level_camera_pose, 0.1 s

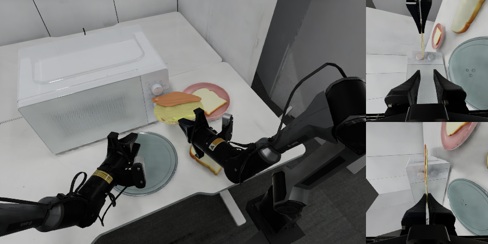R 4 531 434, -61 21 77, 5 97 -22, 3. L -134 537 371, 34 21 92, 5 97 -24, 30. Camera 727, 0 77 64, 100 0 0
R501633358439521577505597478003 L467634343534521592505597476030

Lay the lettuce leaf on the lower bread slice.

R492634355432521570506597477000
